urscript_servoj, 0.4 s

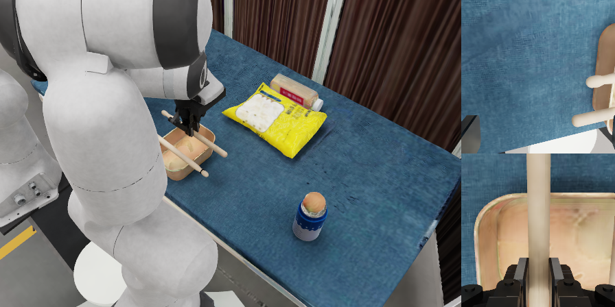R joints 5 -1 31 -152 1 152 80, 342 -4 97, 0 0 -100, -100 1 0, 13. L joints 5 -11 -5 -150 -23 123 -26, 363 191 165, -21 -32 -92, -2 -94 33, 85. Camera -134 -541 889, 47 40 -78, 65 -76 0
servoj([0.0848, -0.0106, 0.5410, -2.6574, 0.0179, 2.6463, 1.4049]) # right
rq_move(215) # right
servoj([0.0943, -0.1928, -0.0853, -2.6160, -0.4089, 2.1513, -0.4490]) # left
rq_move(0) # left

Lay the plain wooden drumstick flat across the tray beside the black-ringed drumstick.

servoj([0.0893, 0.0853, 0.5269, -2.6462, -0.0944, 2.7150, 1.5002]) # right
rq_move(255) # right
